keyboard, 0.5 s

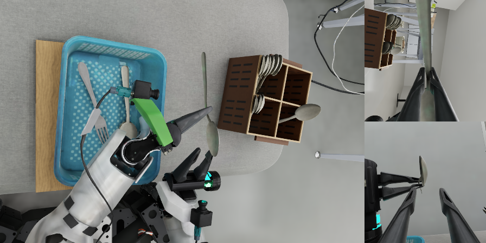R 319 505 -90, 9 -66 74, 100 8 -6, 30. L 301 483 -7, 90 -7 44, -13 -99 10, 7. Camera 716, 48 88 -5, 88 -48 0

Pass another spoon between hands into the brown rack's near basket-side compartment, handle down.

R> a1 f1 s2 i1 e2 L> x7
